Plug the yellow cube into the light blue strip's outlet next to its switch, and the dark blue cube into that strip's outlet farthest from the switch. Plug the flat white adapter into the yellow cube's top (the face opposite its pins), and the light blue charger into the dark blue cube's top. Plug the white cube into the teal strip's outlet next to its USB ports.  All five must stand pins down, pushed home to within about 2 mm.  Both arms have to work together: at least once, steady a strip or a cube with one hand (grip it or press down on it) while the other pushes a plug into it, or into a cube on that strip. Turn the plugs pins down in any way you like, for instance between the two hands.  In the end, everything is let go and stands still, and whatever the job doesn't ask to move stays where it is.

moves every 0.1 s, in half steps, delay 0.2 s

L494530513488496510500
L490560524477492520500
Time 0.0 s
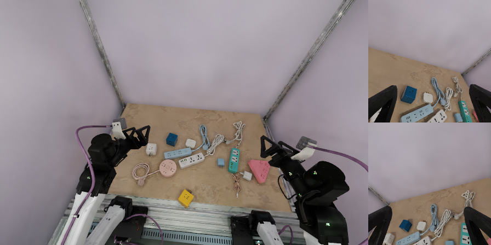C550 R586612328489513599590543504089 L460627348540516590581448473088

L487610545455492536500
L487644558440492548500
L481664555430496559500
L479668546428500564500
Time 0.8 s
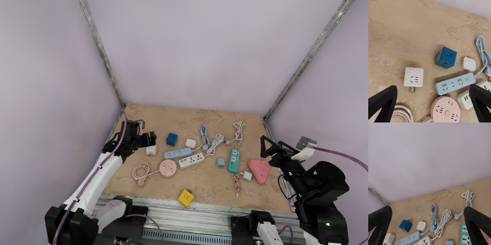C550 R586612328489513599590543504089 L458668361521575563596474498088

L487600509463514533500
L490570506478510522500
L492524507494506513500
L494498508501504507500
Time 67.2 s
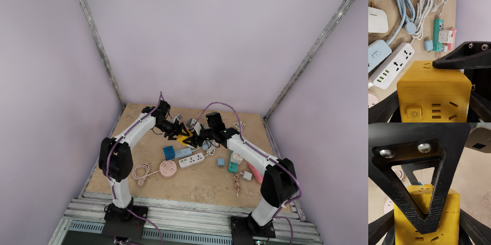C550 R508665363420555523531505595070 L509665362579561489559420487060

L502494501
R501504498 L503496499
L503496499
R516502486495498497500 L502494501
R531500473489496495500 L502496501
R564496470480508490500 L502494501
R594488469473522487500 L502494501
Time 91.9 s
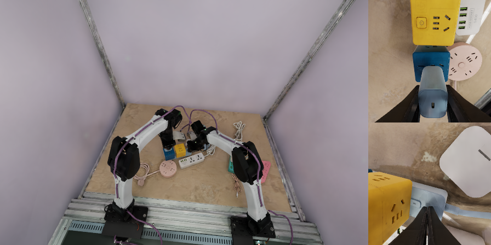C550 R516710366459591506585535539000 L484684358499600497533498406027

R510526489492500494500 L504494504
R510526489492500494500 L504494504
R510526489494500495500 L505496503
R510526489494500495500
R510526489494500495500
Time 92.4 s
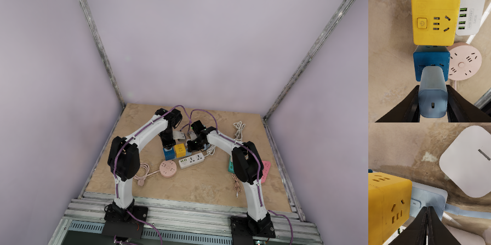C550 R516710366459591505585536538000 L485683358499600498533498406027

R510526489492500494500
R510526489493500492500 L501506498
R510526489495500493500 L502512496503500499490
R510526489495500493500 L502512496
R512526490493500492500 L502512496
R512526490493500492500 L502506496
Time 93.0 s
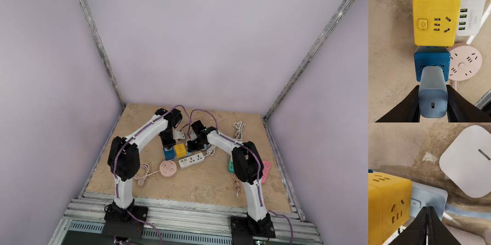C550 R516710366459591505585536538000 L485684359499600498533498406027

R512526490493500492500
R512526490495500493500 L502502496
R512526490495500493500 L500502496
R512526490493500492500
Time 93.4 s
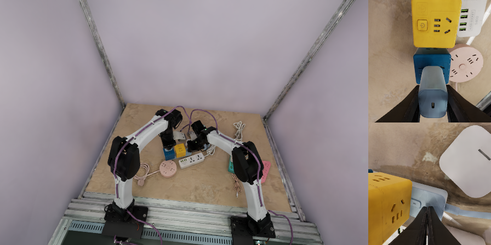C550 R516710366459591505585536538000 L485685359499600498533498405027

R512526490493500492500 L498496499
R510526489493500492500 L499492502
R510526489495500493500 L499490502
R510526489495500493500 L499492502
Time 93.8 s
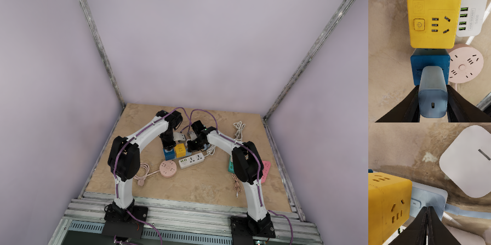C550 R516710366459591505585536538000 L485686358499600498532498405027

R512526490493500492500
R512526490493500492500
R512526490495500493500
R512526490495500493500
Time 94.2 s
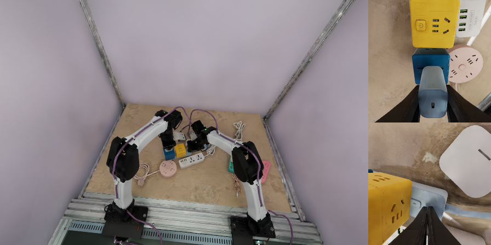C550 R516710366459591505585536538000 L485685358500600499533499405027

R512526490493500492500 L498506499
R512526490493500492500 L500510500496500503490
R510526489495500493500 L498514499
R510526489495500493500 L498520499494500504490
R510526489493500492500 L498518499494500504490
R512526490493500492500 L498518499494500504490
R512526490495500493500 L500518500494500504490
R512526490495500493500 L500518500494500504490
R512526490493500492500 L500528500496500503490
R512526490493500492500 L500538500
R512526490495500493500 L498544499500500500490
R512526490495500493500 L500544500
R512526490493500492500 L500534500
R512526490493500492500 L499530497
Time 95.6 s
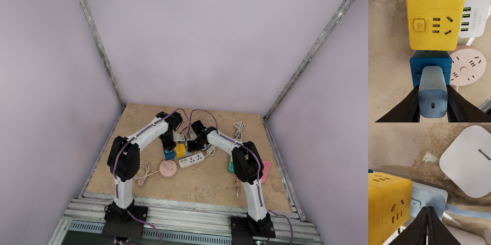C550 R516710366459591505585536538000 L485688358499600499533499405027

R512526490493500492500 L499528497
R510526489493500492500 L499522497
R510526489495500493500 L498522495
R510526489495500493500 L498522495
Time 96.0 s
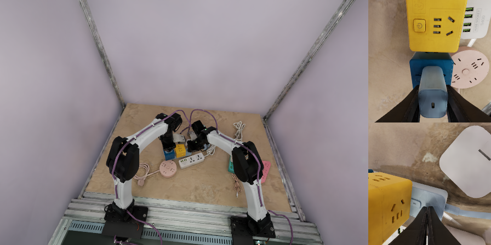C550 R516710366459591505585536538000 L485690358500600500533500405027

R512526490493500492500 L498522495
R512526490493500492500 L498520495
R512526490493500492500 L498520495
R512526490493500492500 L498520495
R512526490495500493500 L498520495
R512526490495500493500 L498520495
R512526490493500492500 L498520495
R512516486492500494500 L499512497497500501527
R512506481491498496500 L498502499500500500527
R519476480491498496500 L498502499500500500525
R523444480492498498500
R516402508502506514514
R509360536511516532506
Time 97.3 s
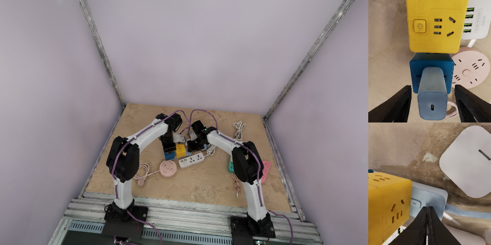C550 R516710365459591505585537538000 L485690358500600500533500405053

R494328575524528559510 L492484485494500504500
R480304602535538582500 L483470471487500507500
R482300603539536596517 L483432476489496508513
R489306589537532601512 L490396488496492504513
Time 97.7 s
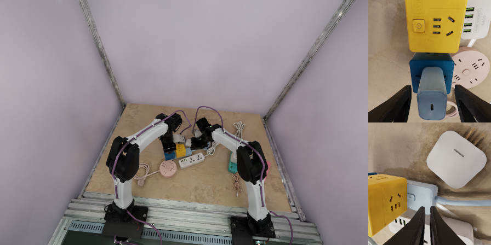C550 R521704369452588508585544528008 L485690358499600499533499406053

R500306567537522601519 L521392533514468494528
R512300548538514599512 L545412563528446489521
R522286522542502595515 L579476589532414480516
R532274503547494590508 L610524606536394473500
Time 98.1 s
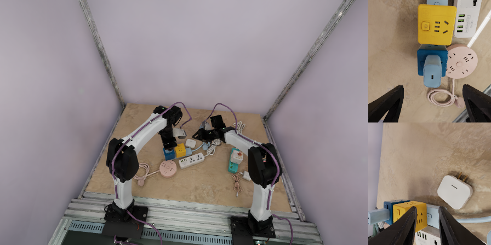C550 R524692381428563529568572514030 L486676360502600503539502408078

R542276470551484581506 L635562605535384462500
R550284445553478573500 L651574609537378453500
R553314421549474558500 L638578591533398456500
R554338411547474546500 L615586571525418463500
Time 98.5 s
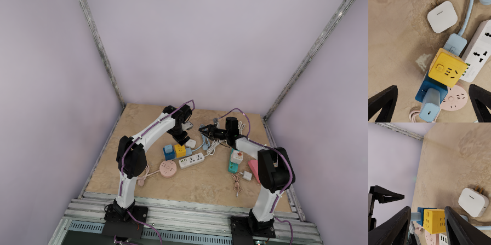C550 R533677383413530540539591515041 L501680370507598517574506433087

R543372419539478529500 L570582548515446479500
R529398432533482519500 L537568534510466489500
R512412454530486511500 L515536528508480493500
R499424466527488504500 L505512525509488496500
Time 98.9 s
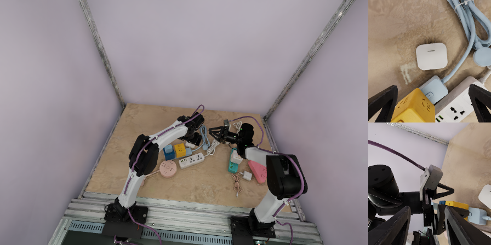C550 R543665374408508538518595524041 L517695375511596527593499463087

R495430475525490504500 L504500522508492497500
R495434479524492501500 L502500519507494499500
R496436482524492501500 L500500518506496501500
R496438482522492500500 L500500518506496501500
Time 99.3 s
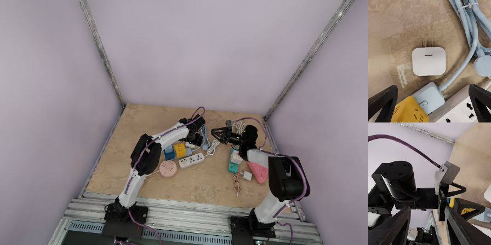C550 R544663371407504536515595527041 L519698376512595529595497468087

R496442485521494502500 L499500515506498501500
R497456492517496502500 L500498513
R498476499511498501500 L501494512
R500494504 L501496507
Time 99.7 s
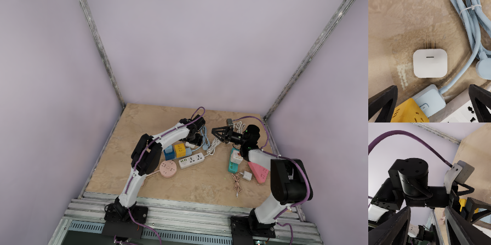C550 R544657369406501534513593534041 L519698377511595530595498469087

R499498506 L500496504
R501500507 L499496502
R501502507
R500504504
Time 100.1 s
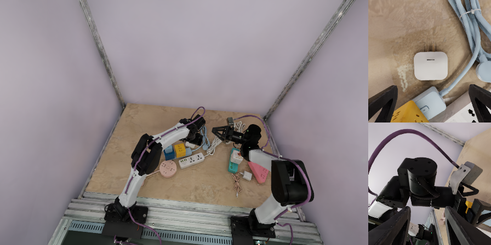C550 R544655368406499533513592538041 L519698378511594532595499470087

R500506504
R500508504
R501508503
R501508503
R501508503
R499508502
R499508502 L508516515504500497500
R499506502 L517534529507500495500
R500506500 L512560530504500497500
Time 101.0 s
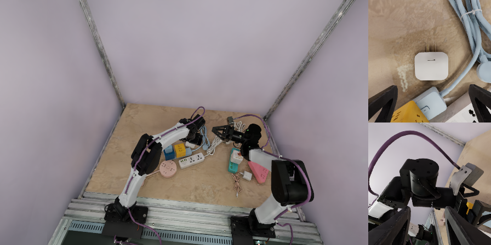C550 R544654369406499533513592538042 L519698378511594532595499470087

L504582524496500503500
L496568512496500504500
L496544503496502504500
L501516498
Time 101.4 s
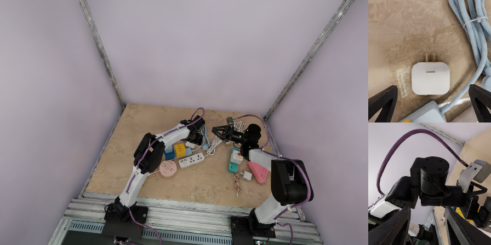C550 R544655369406500533513592537042 L520705383512594533596498471087

L502506496
L501506494
L501506494
L503520499
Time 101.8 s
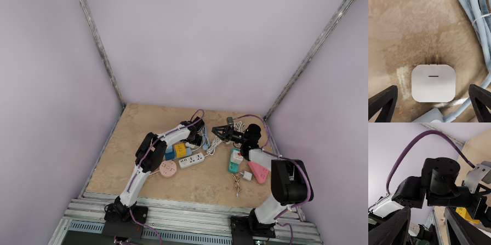C550 R544655369406500533513592537042 L520708383511594532596499472087

L503534504
L504546506
L503556508
L500544504
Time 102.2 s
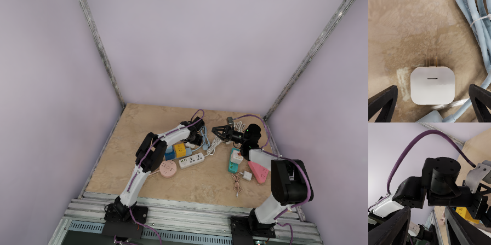C550 R544655369406500533513592537042 L520709384512594533596499471087

L498528504
L499512502
L497508501
L496508498
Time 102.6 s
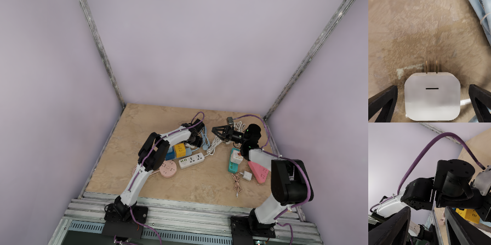C550 R544655369406500533513592537042 L521714385511594533595499470087

L496508498
L496508498
L497508496
L499508497
L500508496
L500506496
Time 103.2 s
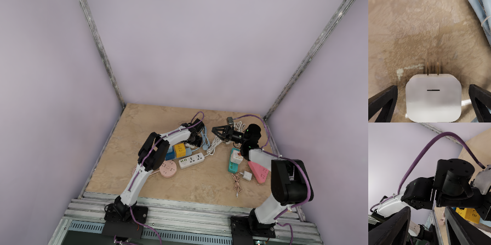C550 R544655369406500533513592537042 L521714385511594533596499470087

L499504497
hold
hold
L499500497500500500460
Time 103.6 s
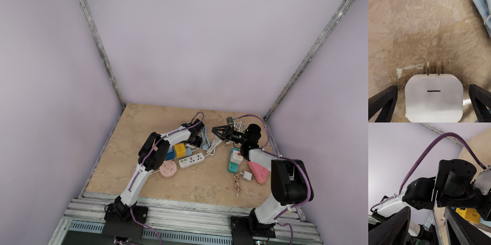C550 R544655369406500533513592537042 L520715385511594532596499470087

L498500499500500500460
L500498500500500500460
L500498500500500500460
L500498500500500500460
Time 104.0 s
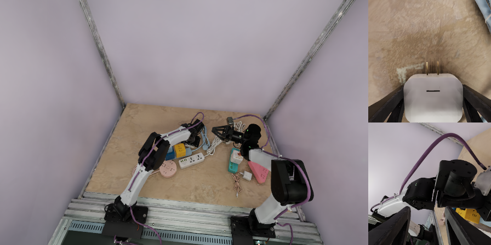C550 R544655369406500533513592537042 L520715385511594532595499470065

L500498500500500500460
L493492492496500503490
L485486481492500507490
L486452479491508509490
L485418477490514511490
L502368483501542507490
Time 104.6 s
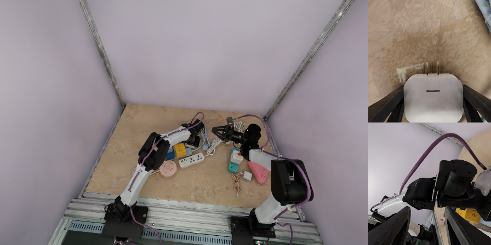C550 R544655369406500533513592537042 L520715385510594532595500470065

L524324496514566498490
L533298492527596496490
L537278485537616494490
L530276472547628496490
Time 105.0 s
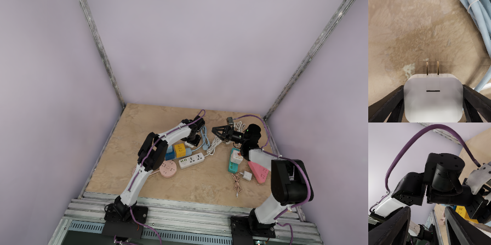C550 R544655369406500533513592537042 L520706383510596527588504453065

L524284461552632499490
L515302456554620500490
L510316453553606497490
L504350462543576495490
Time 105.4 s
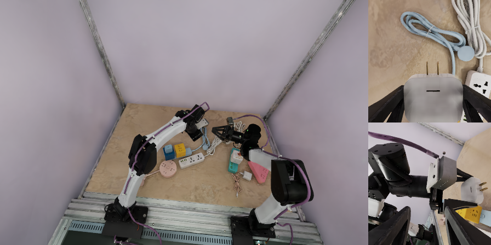C550 R544655369406500533513592537042 L524679380529590532550515415065

L500378469534552495490
R492500507500502500500 L499416479521530493490
R481500515498504499500 L501442485512518495490
R468500515 L503456490508510493490
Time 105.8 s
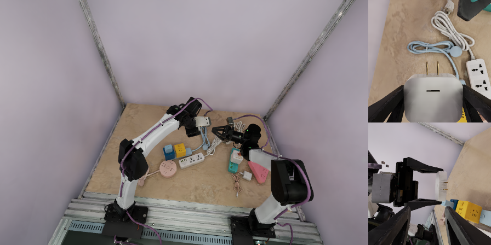C550 R544655369406500533513592537042 L524662377541584535517531406065

R456498516500500500500 L503456490506506492490
R465492516 L504454493507504490490
R480488517 L504454493507504490490
R494482517504504500500 L503454495507504490490
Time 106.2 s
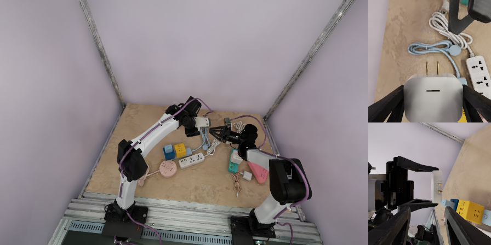C550 R539657369405501532512593535042 L524661376542584535512533406065

R497480514506504501500 L502458496506502492490
R496480513506502501500 L501468498505500494490
R496480512506502501500 L502484501
R497482510
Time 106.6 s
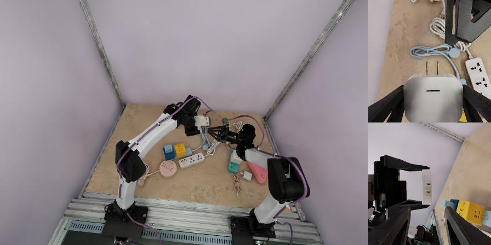C550 R538658370405501532513593534042 L524656375545582536511534407065

R497490505 L502510501
R496496503 L501510503
L501510503
L501510503
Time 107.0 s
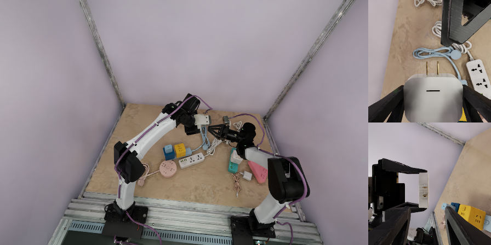C550 R538655371406500533513592537042 L524654375546581537512536407065

L502510501
L501510503
L501510503
L502510501
L502510501
R491500509499504497500 L501510503
R482500518497508496500 L501510503
R454498524499506497500 L502508501
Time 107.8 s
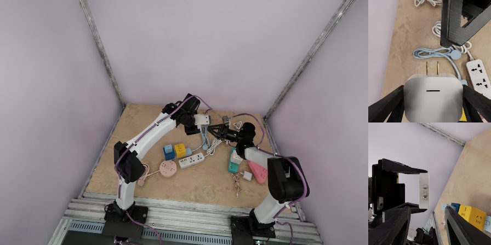C550 R538655371406500533513592537042 L524654375546581537512536407065

R431500526 L502508501
R434504521501500498500 L501508503
R445506515501498498500 L500504500
R475504510
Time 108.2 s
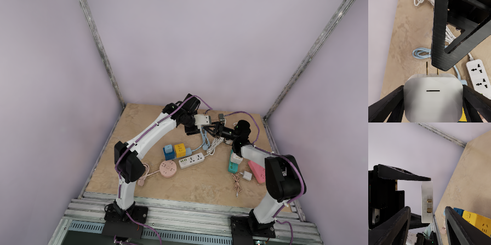C550 R530654374406500534513592536042 L525655375546581536512535407065

R494500508
hold
hold
hold
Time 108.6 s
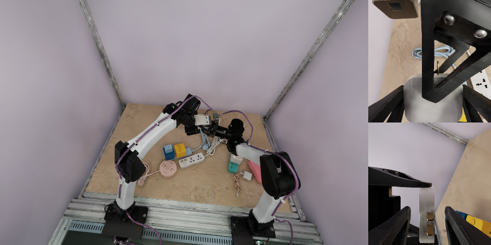C550 R525655375406500533513593535042 L525655375546581536512535407065

hold
R500500500504500497460
R500500500504500497460
R500498500503500499475
R502500501503502499485
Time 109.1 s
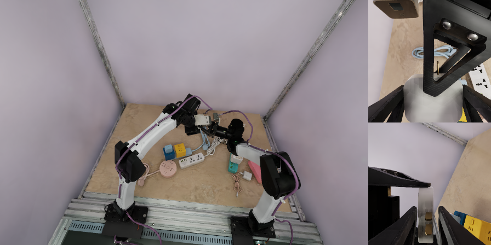C550 R525655375406501533513592536021 L525655375546581536512535407065

R502498501501500498485
R502500501501500498485
L500498500500502500523
L500500500500502500523
L498500499500502500521
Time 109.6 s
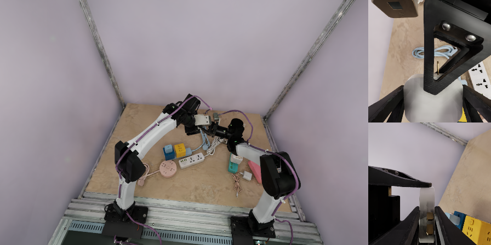C550 R525655376406501533514592537016 L525655375546581537512535407065

R501496498
R501492498
R501490498
R501490498
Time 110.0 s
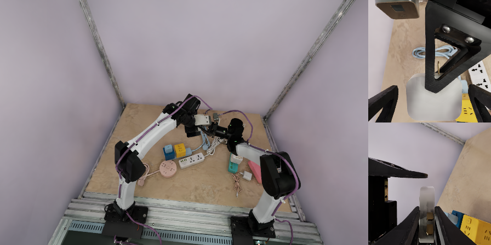C550 R525656376406503533515592536016 L525655375546581537512535407086

R501490498 L489494481493500501500
R499492497 L479490465486500502500
R501492498 L476466454470494489492
R501492498 L476436450457488474492
R506472510496512518490 L479408474444474452473
R514452525487526534490 L487412491426464438478
R523452534469542558490 L484434514412460434473
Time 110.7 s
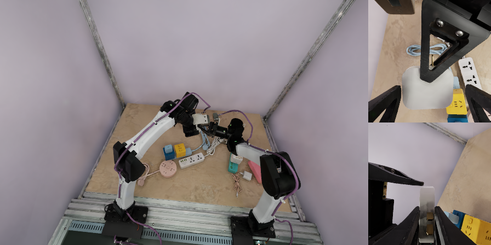C550 R525655375405502532514592537016 L522651372548582530516525405075

R530468535451552576490 L486460529400458432486
R519500521440550580490 L485476526394462431490
R510518512437544576490 L484474519392466430500
R504526502451532558490 L484486501384470433500
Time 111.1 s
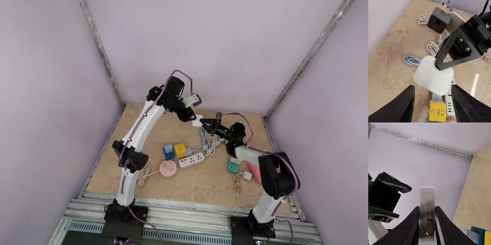C550 R527648379414485549498597524016 L518638379568570520539488408044

R499532497462522539490 L487494494377472437500
R505526503478514522490 L483514489368476441500
R507526504485510513490 L479512492371476445500
R507526504490506506490 L482502491393480451500
